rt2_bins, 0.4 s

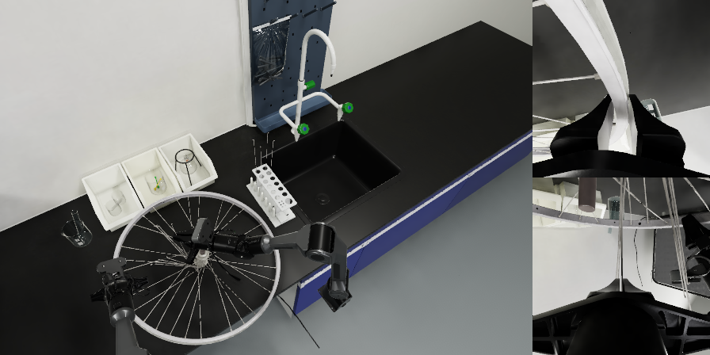R 376 73 227, 72 70 -6, -70 72 2, 3. L 377 304 133, 61 7 -79, 13 97 19, 14. Camera -236 142 1235, 51 -34 -79, -56 -83 0

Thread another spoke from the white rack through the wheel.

0 129 129 118 125 134 128 255 128 128 128 128 128 128 228
